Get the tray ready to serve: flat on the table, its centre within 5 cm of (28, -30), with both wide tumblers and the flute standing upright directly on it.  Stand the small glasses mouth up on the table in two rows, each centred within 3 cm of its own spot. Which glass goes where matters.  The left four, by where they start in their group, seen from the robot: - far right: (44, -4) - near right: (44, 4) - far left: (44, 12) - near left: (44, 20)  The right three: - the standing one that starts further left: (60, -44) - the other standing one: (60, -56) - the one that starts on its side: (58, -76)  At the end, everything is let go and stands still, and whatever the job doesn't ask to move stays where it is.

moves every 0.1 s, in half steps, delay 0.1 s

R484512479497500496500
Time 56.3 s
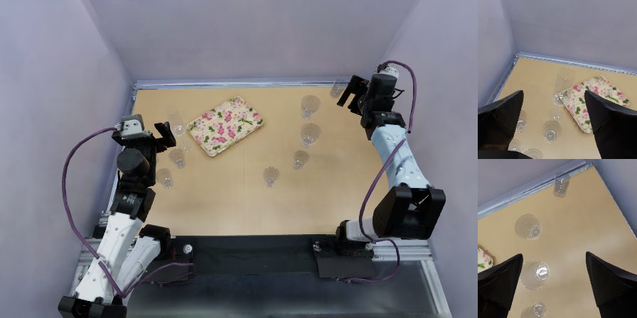C561 R598672402521545587593519468083 L435657369489495599599487511084

R468524457494498495500
R434540422490494493500
R411538400491492491500
R400532390494490490500
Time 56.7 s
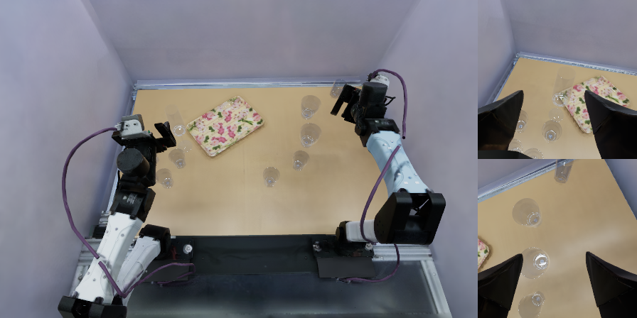C561 R589680393517550585595515473083 L435657369489495599599487511084

R402532391494490490500
R407538396492492489500
R410546397493494488500
R410548397493496488500
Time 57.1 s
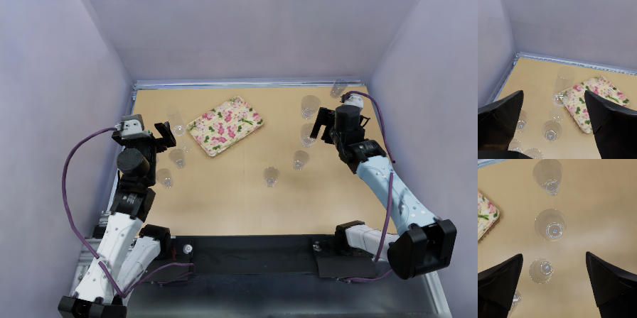C561 R569685376507553585598510485083 L435657369489495599599487511084

R414548399495496488500
R412546403497498487500
R413546405497498487500
R402542409500494491500
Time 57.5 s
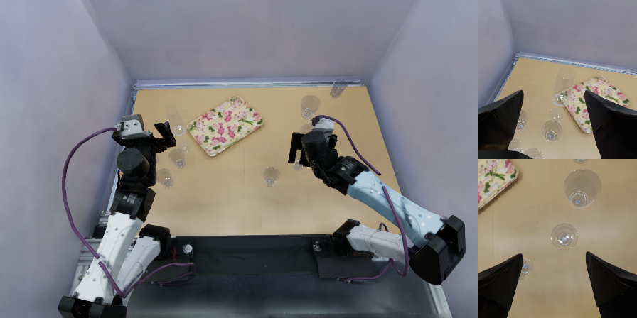C561 R549693360498555583600505499083 L435657369489495599599487511084

R395538414501492494500
R404546437502492496500
R410548460503492499500
R452540494504500497500
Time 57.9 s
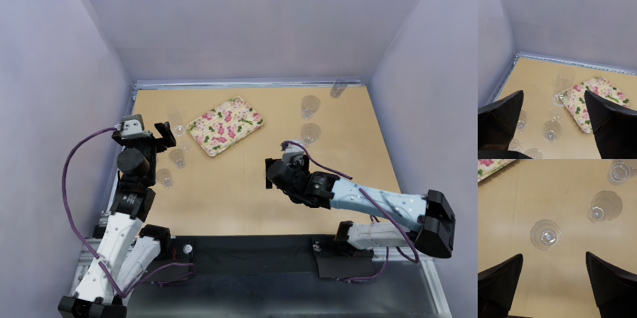C561 R532702346490560580599500512083 L435657369489495599599487511084

R478532513505502498500
R497514519507504499500
R504504515507504499500
R503496513505504498500
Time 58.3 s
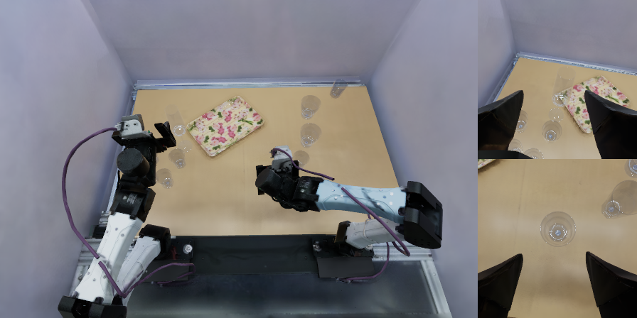C561 R528707346489560579599500514083 L435657369489495599599487511084

R505496512505504498500
R506498510504504496500
R506496510506504496500
R506496510504504496500
R508496511506504496500
R508496511506504496500
R506494510506504496500
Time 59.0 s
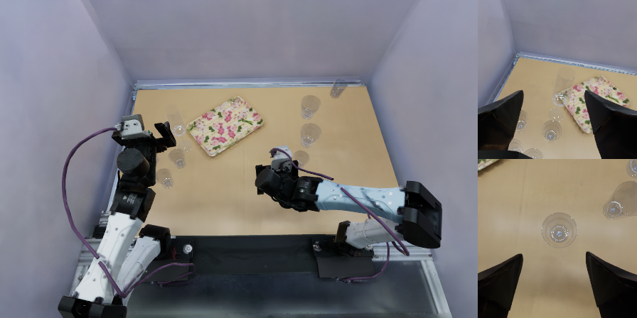C561 R528707346489560579599500513083 L435657369489495599599487511084

R509496509504504496500
R509496509504504496500
R509496509504504496500
R509496509504504496500
R509496509504504496500
R509496509504504496500
R509496509504504496500
R507496508504504496500
R506496505
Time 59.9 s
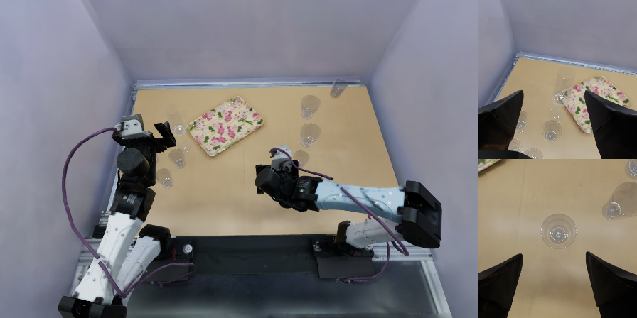C561 R528707347490559580599499512083 L435657369489495599599487511084

R503496504
R501494503
R502496501
R502496501
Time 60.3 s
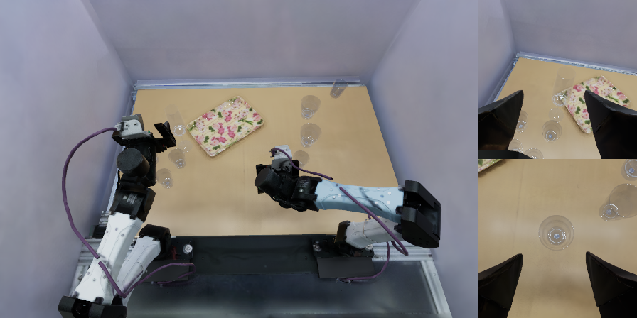C561 R529707347491559581599498512083 L435657369489495599599487511084

R500496500
R500496500
R484514519505498509500
R469534536508494515500
R472562556507494512500
R475578564505492509500
R477568556501492507500
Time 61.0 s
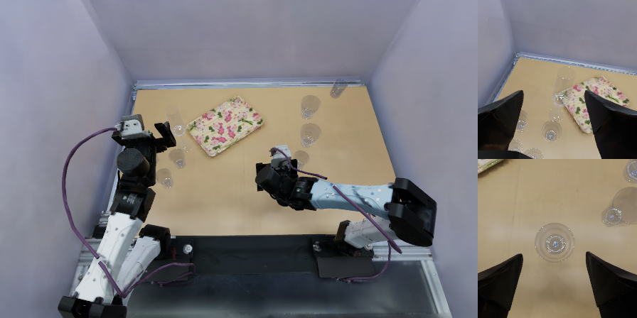C561 R529716354494557582600497510083 L435657369489495599599487511084

R478554545500492509500
R480536528498492508500
R486528515497494505500
R487518505497494505460
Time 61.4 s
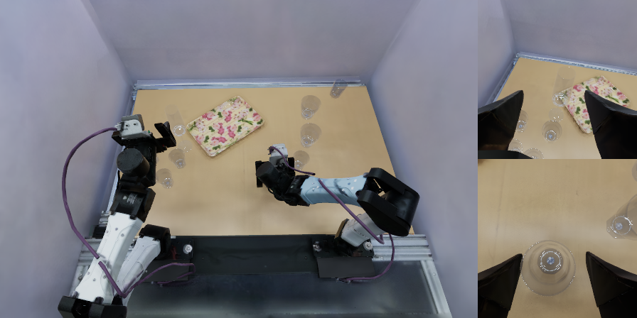C561 R530724360495557582600496509083 L435657369489495599599487511084

R487510498497494505460
R487506496497494505460
R489506495497494505460
R489506495497494505460
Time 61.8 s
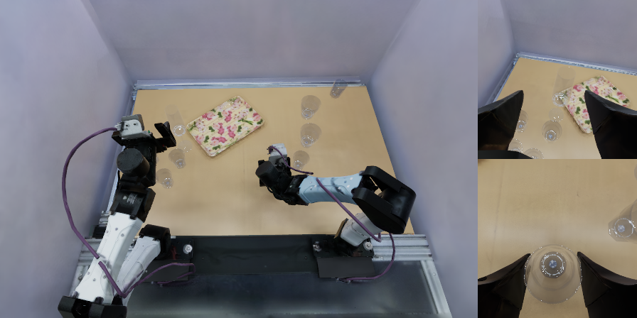C561 R530725360495557582600496509060 L435657369489495599599487511084

R489506495497494505460
R492476494493490501490
R496446494488488496490
R495424542489486499490
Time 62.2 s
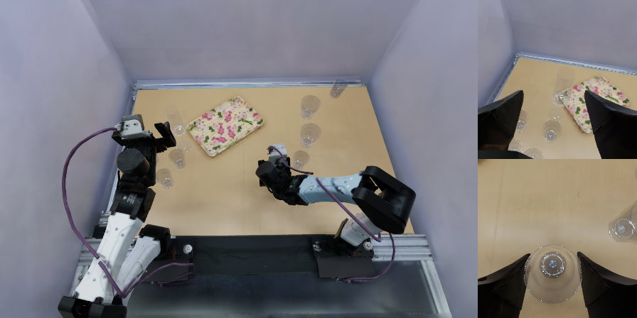C561 R530725360495559581599494510060 L435657369489495599599487511084

R487408594496484507490
R490424647503488513490
R495454667504486511490
R498484671499486506490
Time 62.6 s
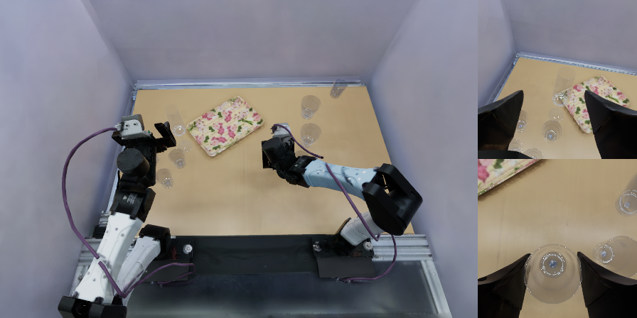C561 R534714379496559581600496507060 L435657369489495599599487511084

R497490673499486506490
R497482673500486509490
R498480671500486509490
R501480670498488508490
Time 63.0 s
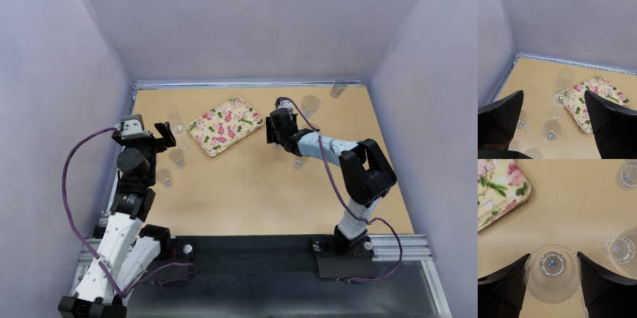C561 R539716407499562579600495506060 L435657369489495599599487511084

R505486665497488505490
R504488667499490506490
R504486667503490508490
R497502637509492509490
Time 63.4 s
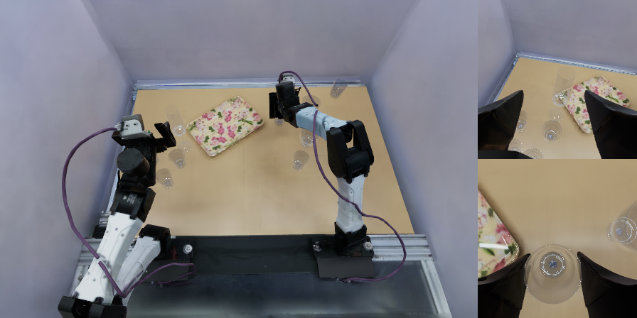C561 R544717435500561579600496504060 L435657369489495599599487511084

R489516604513492511490
R482534549507490508490
R474532525507490508490
R470510516509490509490
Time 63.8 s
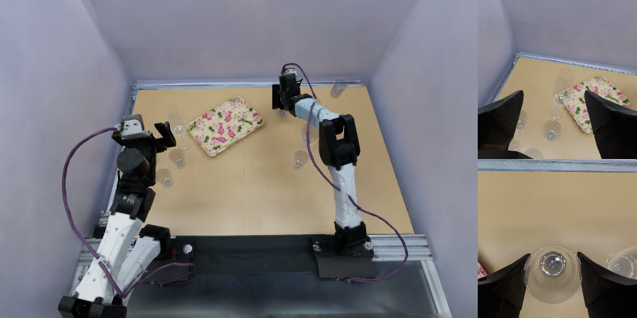C561 R548725446501561579600496502061 L435657369489495599599487511084

R471510510505490509490
R473510505503490508490
R472510502503490508490
R475510501501490507490
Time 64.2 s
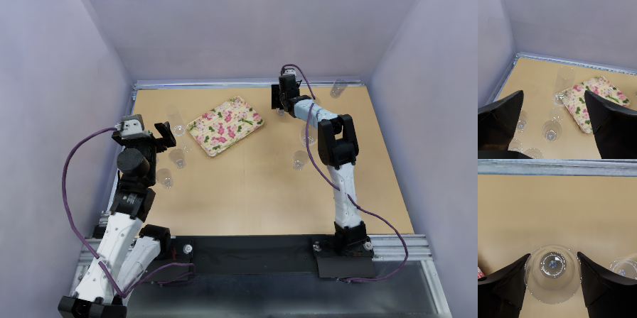C561 R547725447500559580600496502061 L435657369489495599599487511084

R475510501501490507490
R476510499501492507490
R476510499501492507490
R476510499501492507490
R474510498499492506490
R477510497499492506490
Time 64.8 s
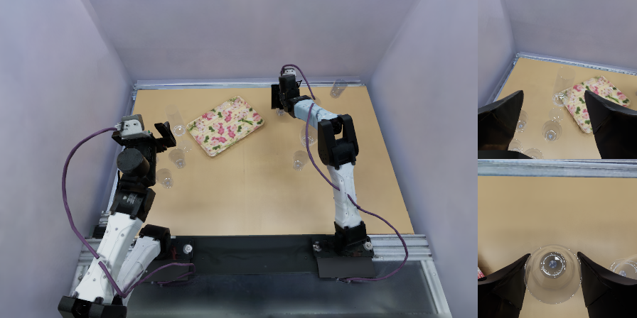C561 R547725447500559581600497502061 L435657369489495599599487511084

R477510497499492506490
R477510497499492506490
R479510498499492506490
R479510496499492506490
R479510496499492506490
R479510496499492506490
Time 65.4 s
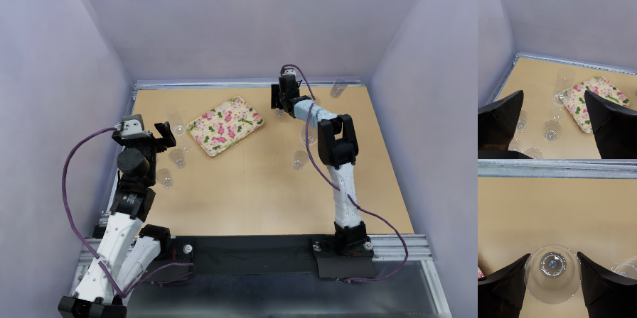C561 R547725448500558581600497503061 L435657369489495599599487511084

R480510495497494505490
R480510495497494505490
R480510495497494505490
R480510495498492504490
R480510495498492504490
R480510495498494504490
R480510495497494505490
R480510495497494505490
R480510495497492505490
R480510495497492505490
R480510495498494504523 L531524509485518504500
R480510495497494505523 L565550517469534505500
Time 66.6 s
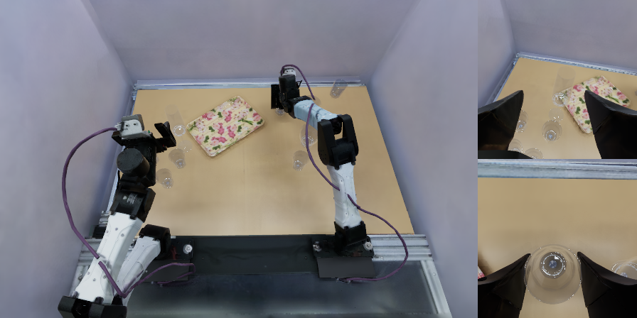C561 R547725448499558581600497503061 L435657369489495599599488510084

R479486470499496506522 L600576532450552511492
R477458444501498507500 L625584540441564515492
R494430399496500507500 L634578544439568519488
R504372379501500507500 L635578542439568523494
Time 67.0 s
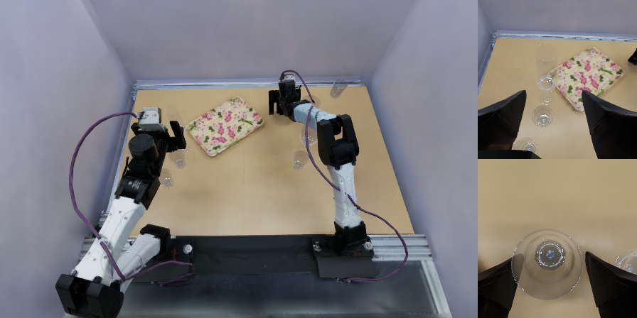C561 R548733439500566575600496504082 L449672376511524596599494490075

R531332379508502511500 L630578540439568528490
R557332385510502512500 L626570538443566530494
R584370385505502509500 L620570537445564535490
R602412381497500505500 L617576534445564540494
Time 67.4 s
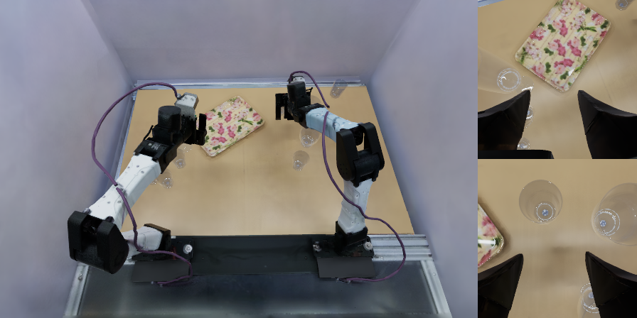C561 R554710420499563578600498503082 L467686386530557577593500463064

R612436377491500505500 L611578528446562547490
R605438374489498504500 L604578525446562551494
R597428376493498505500 L602574533453558555490
R594422377496498504500 L599570540459554556494
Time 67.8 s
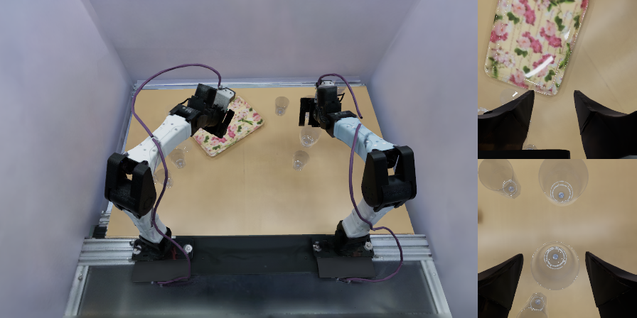C561 R575701403504566575600498496082 L486699396532580550578507438053

R585430388497498505500 L585568540473544545493
R577440400497498505500 L569566536485534535500
R556454432501498503500 L535554515490520520500
R540466455504500502500 L516534508496510509500
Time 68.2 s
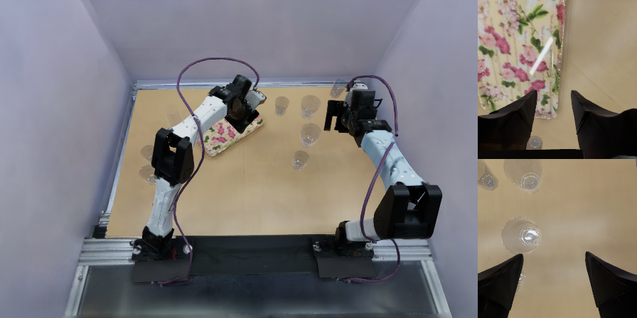C561 R592689390509564577599499490082 L501713405526590535563512424047

R514480476 L504510500498506504500
R498490486501494503500 L502492501
R487492489500492504500 L502492501
R487492491503492504500 L502492501
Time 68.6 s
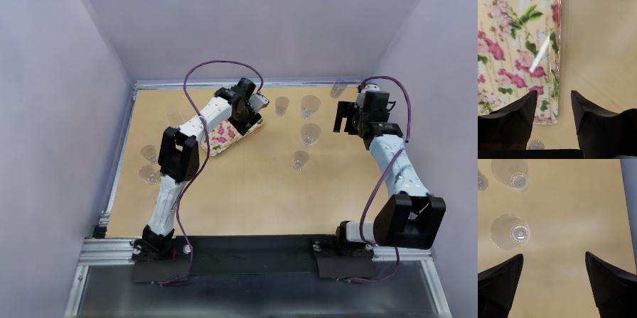C561 R595688388510564576599498488082 L502715405525591534562512423047

R488490492503492504500 L502492501
R487490494503494504500 L502492501
R487488494503494504500 L502492501
R487486494504494504500 L502492501
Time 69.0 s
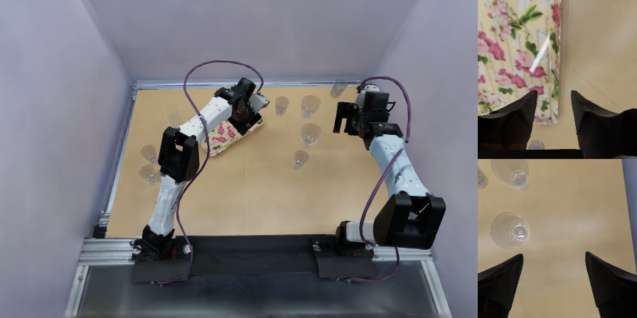C561 R595688388510564576599498489082 L502715405525591534562512423047

R487486494504494504500 L502492501
R487486494504494504500 L502492501
R487486494503494504500 L503492499
R487488494503494504500 L501496498
R489488495503494504500
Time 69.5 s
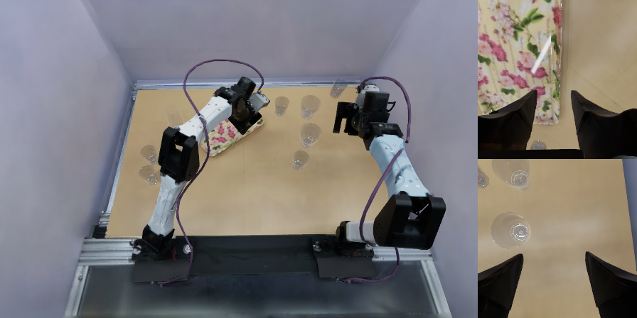C561 R595688387509564576599498489082 L502714405525590535561513422047

R491490496503496504500 L500500496
R491490496 L500500496
R493490496 L500500496
R494490495
R494490495 L500502496
R493490496 L500502496
R493490496 L500502496
R493490496 L500502496
R493490496 L500502496
R493490496 L500502496
R494490495 L502502496
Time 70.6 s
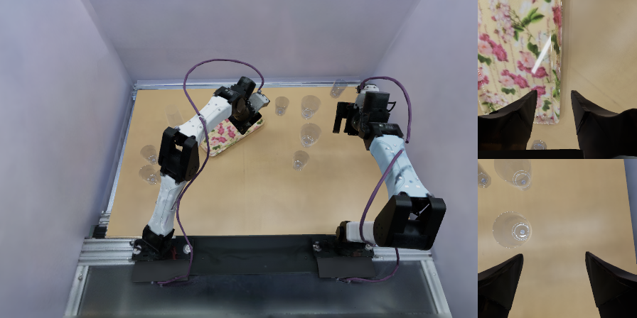C561 R594688387508564577600499490082 L502714405525590535561513422047

R496492496
R497496496
hold
hold
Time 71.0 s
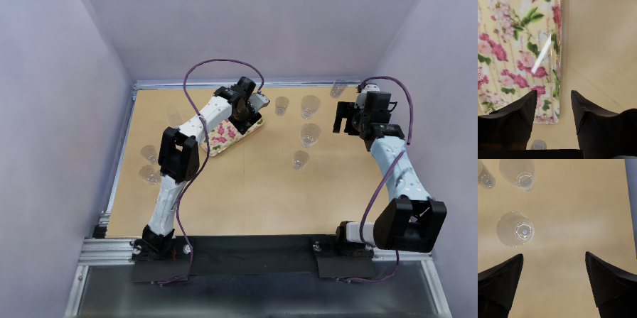C561 R594687387507563577600500491082 L502714405525591534561513422047

L508524511503504495500
L514546525506508487500
L514574527505508489500
L508598524503508490500
L505596518501506494500
L500586513500504496500
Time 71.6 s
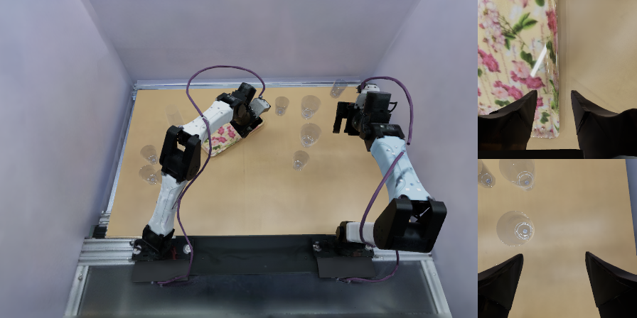C561 R594687387507563577600500491082 L503725406527590533558512419047

L496562512
L495546511
L494534508503500495500
L494528508
